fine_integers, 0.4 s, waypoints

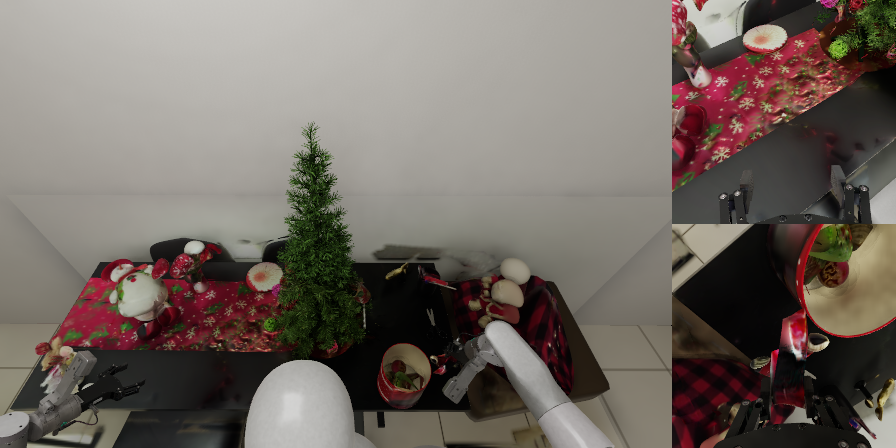R 338 -392 231, 25 11 -96, 51 83 22, 28. L 260 524 292, 70 -42 -57, -52 -85 -1, 71. Camera -73 -36 1238, 69 0 -72, 0 -100 0
33783,-39187,23084,8211,28003,2550,2759,25963,52407,29153,24906,-7049,13044,7056

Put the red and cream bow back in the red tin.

34335,-29496,25359,7458,27705,4251,0,25963,52407,29153,24906,-7049,13044,7060
